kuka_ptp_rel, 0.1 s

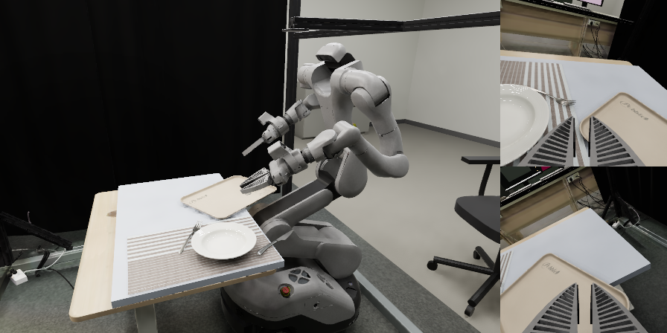R joints -154 9 -10 -175 16 -34 -10, 297 -212 153, 82 -4 -57, -28 -89 -35, 17. L joints 101 7 -19 -161 -29 75 -12, 435 165 147, 78 -36 -51, -27 -93 23, 19. Camera 777 1157 611, -32 -88 -34, -94 34 0

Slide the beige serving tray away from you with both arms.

R: PTP_REL {A1 -0.35, A2 -3.26, A3 0.00, A4 0.11, A5 9.18, A6 1.79, A7 -8.40}
R: GRIP(16.3)
L: PTP_REL {A1 -6.18, A2 6.25, A3 3.07, A4 6.47, A5 -6.10, A6 -0.24, A7 1.58}
L: GRIP(20.0)
